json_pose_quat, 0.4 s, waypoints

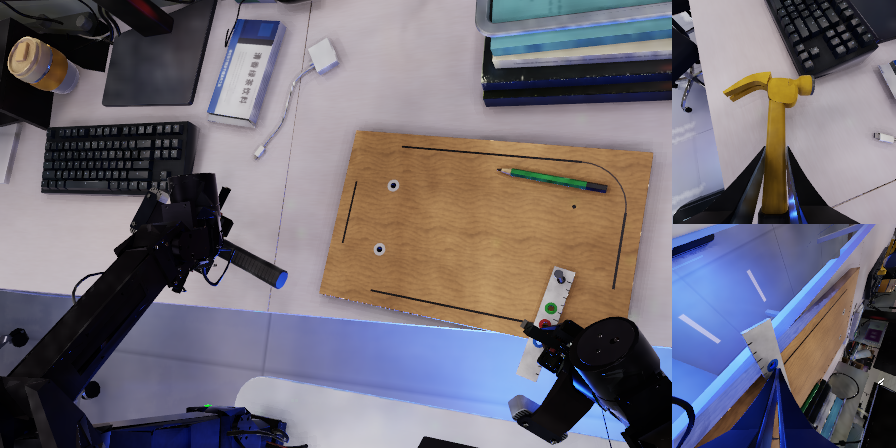R 198 -81 35, 34 63 -70, 32 62 72, 0. L 283 439 63, 17 61 -78, 94 -33 -5, 23. Camera 156 -177 830, 18 44 -88, 14 -90 -42
{"right": {"position": [0.198, -0.081, 0.035], "rotation": [0.099, 0.223, 0.894, 0.376], "gripper": 0.000}, "left": {"position": [0.283, 0.439, 0.063], "rotation": [0.212, -0.773, -0.540, -0.257], "gripper": 0.023}}

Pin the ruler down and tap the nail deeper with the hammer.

{"left": {"position": [0.288, 0.386, 0.097], "rotation": [0.157, -0.886, -0.327, -0.289], "gripper": 0.000}}
